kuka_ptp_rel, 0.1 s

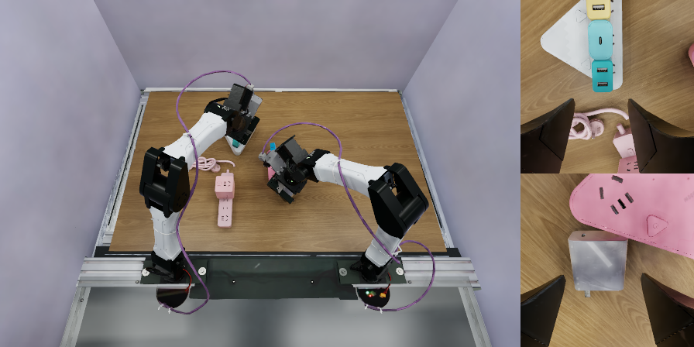R joints 41 99 65 -33 -3 -13, 269 -66 35, 22 29 -93, 82 -58 1, 79. L joints -28 113 98 -41 -10 8, 445 120 123, 55 -10 -83, -46 -86 -20, 56. Camera -155 34 940, 48 0 -88, 0 -100 0

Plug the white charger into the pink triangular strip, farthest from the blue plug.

R: PTP_REL {A1 -0.04, A2 -0.04, A3 -0.20, A4 0.23, A5 -0.06, A6 -0.01}
R: GRIP(79.4)
L: PTP_REL {A1 0.03, A2 0.01, A3 0.15, A4 -0.14, A5 0.03, A6 0.04}
L: GRIP(56.0)
